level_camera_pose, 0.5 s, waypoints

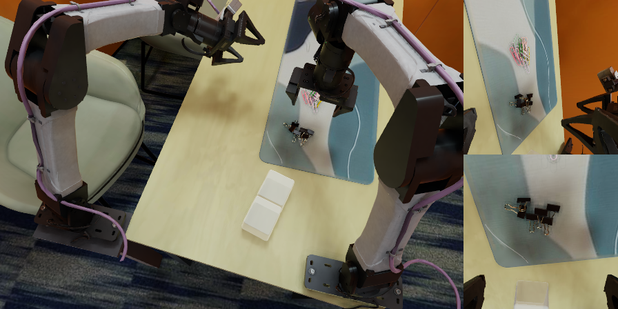R 192 562 396, 0 100 -4, 94 -1 -35, 89. L 41 532 539, 87 49 -1, 48 -85 -24, 90. Camera 707, 0 90 44, 100 0 0
R548640349500600496594499465089 L510633385587549499548415476090

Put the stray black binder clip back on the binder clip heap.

R548638349500600499594499465090 L510633385587550499548416476090
